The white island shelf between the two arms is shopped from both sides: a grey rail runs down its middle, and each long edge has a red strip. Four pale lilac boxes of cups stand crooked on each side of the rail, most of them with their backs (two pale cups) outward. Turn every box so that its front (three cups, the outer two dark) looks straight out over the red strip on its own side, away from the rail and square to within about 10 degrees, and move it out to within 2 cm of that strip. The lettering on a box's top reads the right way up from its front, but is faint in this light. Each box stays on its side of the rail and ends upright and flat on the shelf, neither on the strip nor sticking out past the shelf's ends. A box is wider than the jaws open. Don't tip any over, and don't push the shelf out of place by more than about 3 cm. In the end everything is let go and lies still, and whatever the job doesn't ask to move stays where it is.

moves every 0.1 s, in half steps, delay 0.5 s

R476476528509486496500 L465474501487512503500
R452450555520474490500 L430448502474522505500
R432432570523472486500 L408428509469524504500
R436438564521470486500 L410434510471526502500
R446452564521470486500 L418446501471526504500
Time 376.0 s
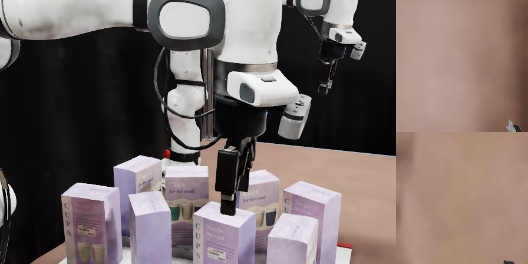C517 R513587420496600500470499405082e401530452 L598590637490599509461505408080e502531692

R446450564522472484500 L418446499471526502500
R440442563522472482500 L415440505469526500500
R439442565520470482500 L413440504470524498500
R444446564519472479500 L416442503468524497500
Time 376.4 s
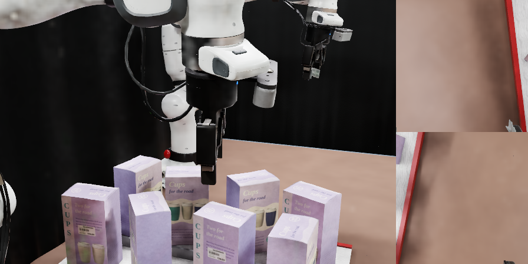C517 R503576431502599513489513402082e390529455 L584578637488599494447488416080e490529698

R444446564519474479500 L416440503468524495500
R439444565519474477500 L416440503470524496500
R440444563519472477500 L416440503471524494500
R444446564517474475500 L418442501469522493500
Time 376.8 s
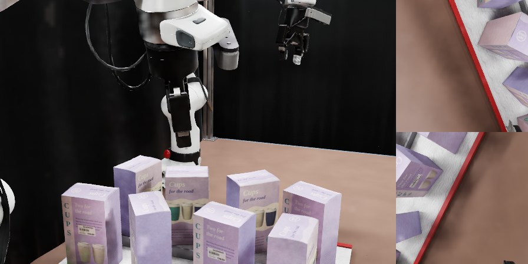C517 R492564445509595529513528405082e375529457 L567565637484596475432471432080e475530706

R443444566517474475500 L416440503467522491500
R466468538501454465500 L450468504471550472500
R490496508487434454500 L487494501476578450500
R509510494481428453500 L511510496479584445500
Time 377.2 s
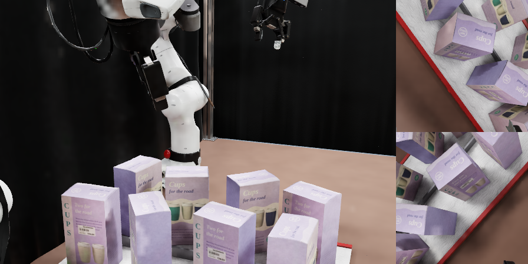C517 R481553457516589543534535413082e363532457 L551554638482589459422462451080e463533714

R507504497481428453500 L507504497479584445500
R499498496489460473500 L499498506488546467500
R498500498497492493500 L499500504497508493500
hold
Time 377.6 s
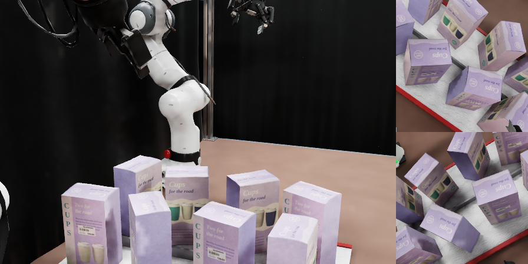C517 R470542469522581555570526433082e351537455 L536542639479581445405470491080e454539724

hold
hold
hold
hold
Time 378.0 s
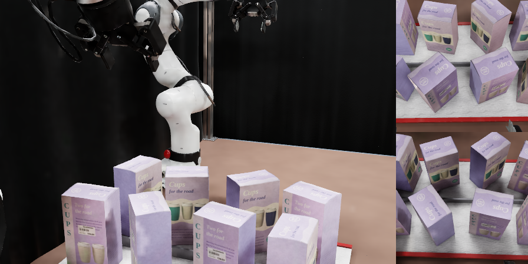C517 R471543468521581555593500464082e351538448 L537543638478581445407500537080e460539731

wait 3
R501520515497502504500 L506520479503504495500
R500540531494502507500 L513538458508510491500
R502552541492502507500 L518552444510512492500
R502546537493502505500 L521546447510512492500
R501544535494502507500 L520544455508510489500
R502546537494500507500 L516544452508510489500
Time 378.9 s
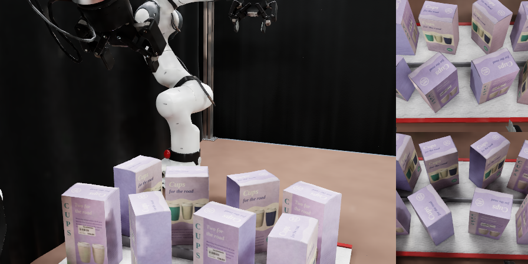C517 R471543469521581555593500464082e350538448 L537543638479581445407501537080e460539731

R504546538492500507500 L517546448508512491500
R504544538492502507500 L521546449509512494500
R502544537492502507500 L520544451510512492500
R502546537494502507500 L518542451508512491500
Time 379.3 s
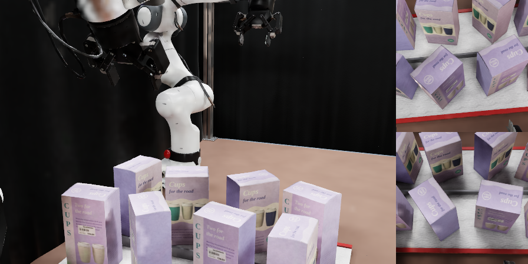C517 R471553476517585550593503463082e349538450 L540553627480585452410504544080e464536727

R502546537494502507500 L516542450508512491500
R504544540494502507500 L518544451510512492500
R504544540494500507500 L519544449509512494500
R504546540494500507500 L517542448509512494500
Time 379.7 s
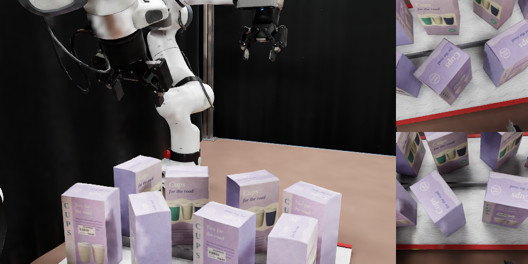C517 R471563484513588545593506463082e349538452 L543563617481589459415506552080e468533721

R504544540494502507500 L518542451509512494500
R502544541492502507500 L518542451510512492500
R502544541492502507500 L519542449509512494500
R504544542494502507500 L519544449509512494500
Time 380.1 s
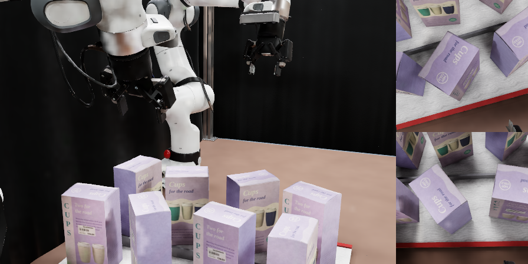C517 R471572491509591541592509461082e349538454 L546572608483592465419507558080e474531715

R504544540494500507500 L519544449509514494500
R502544541494500507500 L519542449509514494500
R502544541492502507500 L519542449509512494500
R502544541493502505500 L519542449509512494500
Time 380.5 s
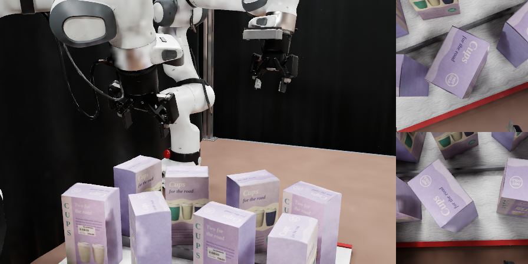C517 R472583500504593535591511460082e352536455 L549582596485595474426507566080e482529705

R504544540495502505500 L517544448511514496500
R504544540494502507500 L517544446511514496500
R504544540494500507500 L519542447511512496500
R504544542492500507500 L517542448509512496500
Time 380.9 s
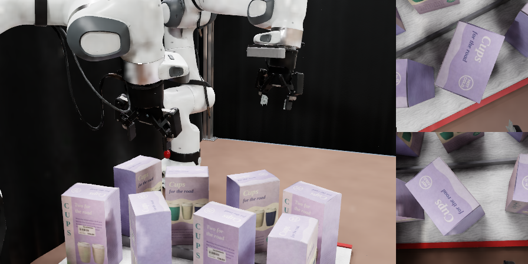C517 R472593508499595531590514459082e356535457 L553592586487597482432505574080e490529695

R502544539492502507500 L518542451511514496500
R502542541492502507500 L518544451511514496500
R504542542492502507500 L519542447511512496500
R504542542492502507500 L517542448511512496500
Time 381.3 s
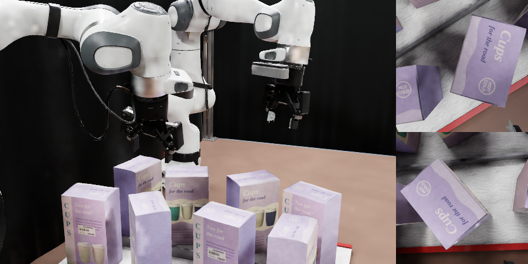C517 R472602514496596526589515457082e361533459 L556601576488599489439502579080e497531685

R506544542492500507500 L518542451511514496500
R504544540492500507500 L517542448511514498500
R504540538494502507500 L516538452511512498500
R504532531495502505500 L514530460509510498500
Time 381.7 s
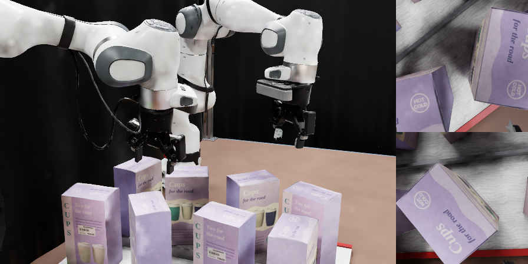C517 R472613523491597520588518455082e370531462 L559612565491600497448497585080e506538671

R503524525 L511524468507508497500
R501512516 L508512483504504499500
R501510515498500502500 L507510487504504499500
R501512513497502504500 L507510487504504499500
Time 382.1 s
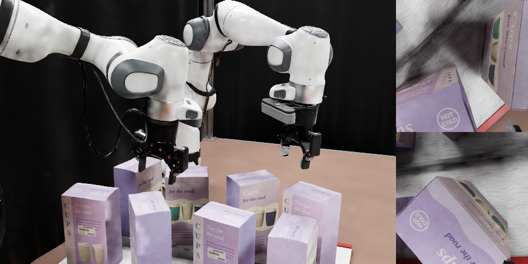C517 R473623531486598515586520454082e380529464 L563621554492600505456492589080e512547658

R501514516497502504500 L504514482504504499500
R501510513 L503514484504504499500
R500506510498500502500 L504510489
R500508512 L504508491504504499500
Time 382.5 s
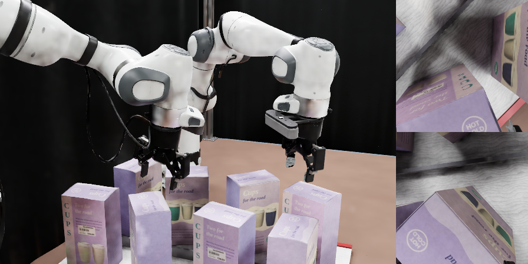C517 R473628535485598513586520453082e386529465 L565626549494599509460489591080e516555650

R501510513 L504510489
R501508513498500502500 L505510487504504499500
R500502508 L504504493
R501500506
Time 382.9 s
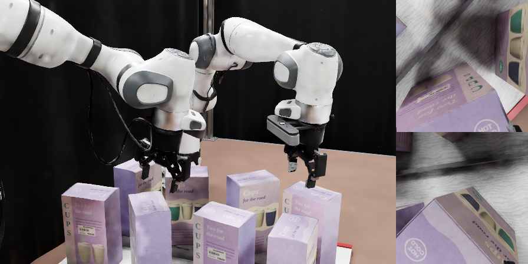C517 R473630537483598512585520452082e389529466 L565629546494599511462487592080e517559646

hold
hold
hold
hold
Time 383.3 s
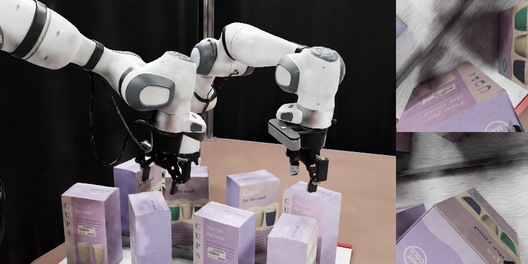C517 R473632539482598510585520452082e391529467 L566631544494599513464486592080e518563643

hold
hold
hold
hold
R500520500 L500522498
